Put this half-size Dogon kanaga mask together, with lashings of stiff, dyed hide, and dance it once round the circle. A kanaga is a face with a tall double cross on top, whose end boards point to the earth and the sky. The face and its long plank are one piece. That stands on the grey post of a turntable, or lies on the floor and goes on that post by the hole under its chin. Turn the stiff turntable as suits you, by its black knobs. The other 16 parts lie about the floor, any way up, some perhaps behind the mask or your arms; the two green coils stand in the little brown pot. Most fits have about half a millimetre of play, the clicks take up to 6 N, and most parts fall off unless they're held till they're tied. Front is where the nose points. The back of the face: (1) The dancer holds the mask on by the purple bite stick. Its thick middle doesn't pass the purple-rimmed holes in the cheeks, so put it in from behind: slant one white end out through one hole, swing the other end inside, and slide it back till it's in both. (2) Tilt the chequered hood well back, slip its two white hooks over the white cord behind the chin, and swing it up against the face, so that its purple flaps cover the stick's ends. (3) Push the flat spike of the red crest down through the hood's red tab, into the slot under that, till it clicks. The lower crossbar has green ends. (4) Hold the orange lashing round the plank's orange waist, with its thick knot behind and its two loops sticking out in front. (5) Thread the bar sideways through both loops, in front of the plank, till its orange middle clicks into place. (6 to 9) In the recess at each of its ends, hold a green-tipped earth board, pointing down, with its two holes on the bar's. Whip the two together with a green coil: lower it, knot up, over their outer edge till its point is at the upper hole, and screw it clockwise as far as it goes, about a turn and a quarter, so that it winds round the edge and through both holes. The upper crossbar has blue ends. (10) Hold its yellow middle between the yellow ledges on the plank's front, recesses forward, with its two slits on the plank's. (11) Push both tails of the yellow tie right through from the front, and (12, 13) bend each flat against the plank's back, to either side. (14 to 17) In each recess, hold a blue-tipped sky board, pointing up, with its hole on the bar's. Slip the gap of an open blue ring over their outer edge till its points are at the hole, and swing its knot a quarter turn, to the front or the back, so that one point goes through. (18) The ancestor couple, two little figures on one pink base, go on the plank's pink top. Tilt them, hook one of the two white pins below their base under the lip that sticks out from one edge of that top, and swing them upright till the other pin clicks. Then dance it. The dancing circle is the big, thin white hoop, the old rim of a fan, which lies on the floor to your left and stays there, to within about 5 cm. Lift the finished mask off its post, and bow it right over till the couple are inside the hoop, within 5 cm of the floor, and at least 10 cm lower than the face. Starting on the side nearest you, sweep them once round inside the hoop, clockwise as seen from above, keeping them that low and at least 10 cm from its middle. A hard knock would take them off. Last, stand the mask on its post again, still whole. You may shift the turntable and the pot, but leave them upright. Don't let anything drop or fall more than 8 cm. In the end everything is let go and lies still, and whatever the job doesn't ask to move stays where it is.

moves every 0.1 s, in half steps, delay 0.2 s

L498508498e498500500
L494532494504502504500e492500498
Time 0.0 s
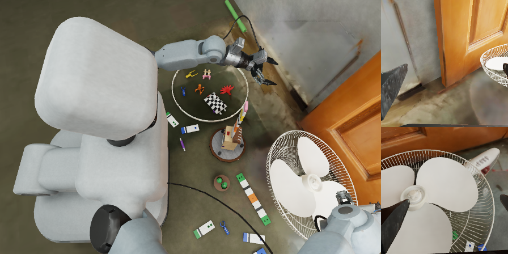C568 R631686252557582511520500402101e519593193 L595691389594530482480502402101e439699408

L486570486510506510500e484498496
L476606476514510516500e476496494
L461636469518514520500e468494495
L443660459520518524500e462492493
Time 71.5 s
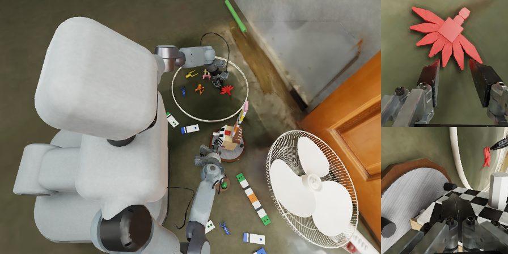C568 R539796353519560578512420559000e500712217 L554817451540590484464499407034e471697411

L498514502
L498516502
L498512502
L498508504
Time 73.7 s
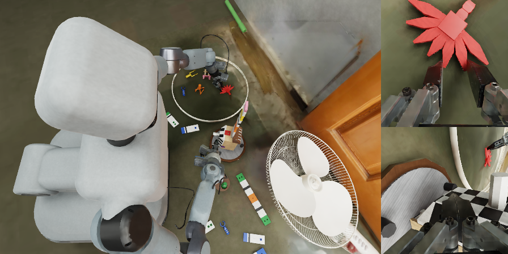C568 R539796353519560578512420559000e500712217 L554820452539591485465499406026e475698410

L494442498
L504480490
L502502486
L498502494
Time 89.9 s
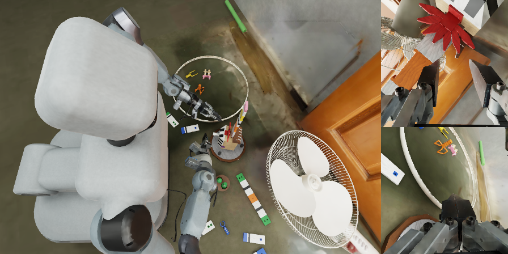C568 R521774356508538592552419529000e495709205 L540758366583534457513564575034e427663426

R510432512535522543500e490502496
R526434504535526543500e490502496
R540440495533528545500e488502496
R550448487533530545500e488502496
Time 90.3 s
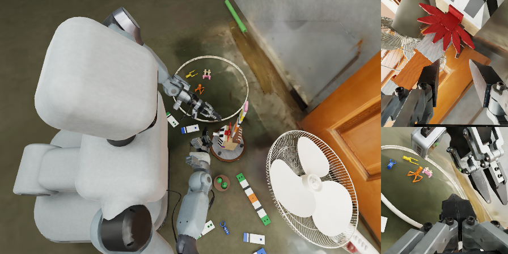C568 R523759359515517597578437499000e493710205 L540758366583534457513564575034e427663426

R564458477533534543500e490502496
R571472467529536543500e490502496
R571490457525536544500e490502496
R571500449525536542500e490502496
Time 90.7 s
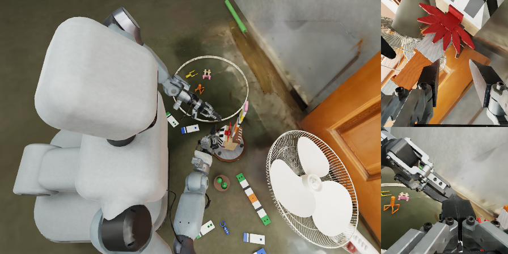C568 R535749355536501593589471466000e491710205 L540758366583534457513564575034e427663426

R567512445523536540500e490502498
R563526441519536540500e490502498
R555536439515536538500e490502498
R545540439513534534500e492502498
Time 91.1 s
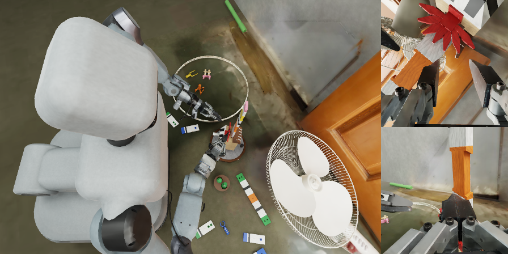C568 R551750344560501580580507440000e489711204 L540758366583534457513564575034e427663426

R535540443513528530500e494502498
R527542447508526526500e494500498
R521540452506522522500e494502498
R511534464506518518500e496500498
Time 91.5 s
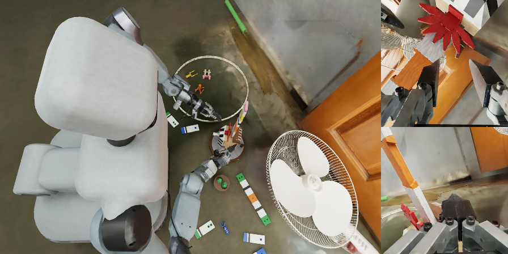C568 R561758331576511564559530425000e487711204 L540758366583534457513564575034e427663426

R509526472502514514500e496500500
R504516484500506508500e498500498
R502506494e498500498
R502502496
